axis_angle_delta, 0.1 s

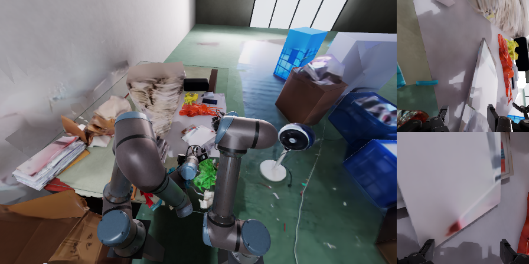R 775 -153 42, 49 30 -82, 69 44 57, 87. L 490 -13 81, 82 -5 -57, 56 -16 81, 55. Camera -129 -55 923, 69 3 -72, 5 -100 1

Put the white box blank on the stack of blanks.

right position: 0.0 0.0 0.0; gripper: 8.8
left position: 0.6 -0.1 -0.2; rotation: -0.91 -0.34 0.25 0.2; gripper: 4.6
